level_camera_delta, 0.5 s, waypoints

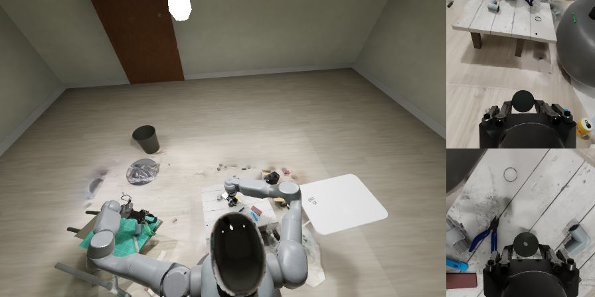R 22 1266 534, 0 100 0, -74 0 67, 47. L -522 1215 400, 59 80 4, 25 -14 -96, 39. Camera 1340, -2 76 65, 100 3 0

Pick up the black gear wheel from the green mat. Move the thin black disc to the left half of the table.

R448509469500487500487 L562496504501499480488
